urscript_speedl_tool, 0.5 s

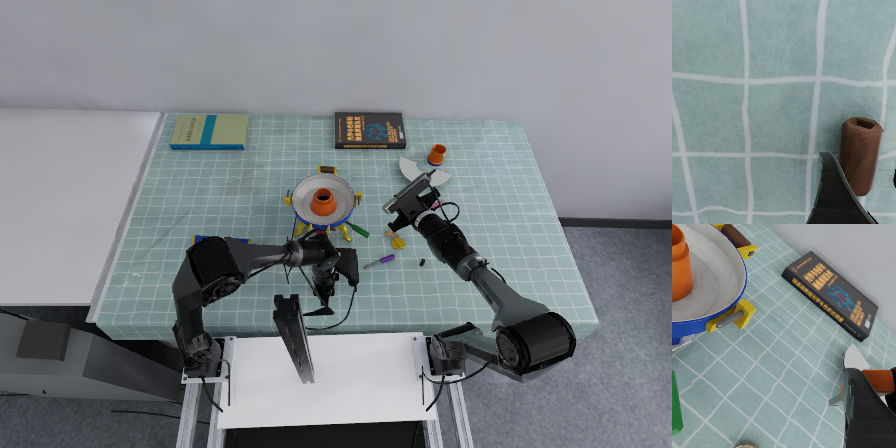R 181 742 538, -26 43 87, 75 -47 46, 16. L -17 938 363, -1 100 -1, 2 -1 -100, 35. Camera 968, 1 85 52, 100 -2 0

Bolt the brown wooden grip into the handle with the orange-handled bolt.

speedl(in_tool([0.000, 0.000, 0.000, 0.00, 0.00, 0.00]), a=5) # right
rq_move(255) # right
speedl(in_tool([-0.001, 0.000, 0.016, 0.00, 0.00, 0.00]), a=5) # left
rq_move(164) # left
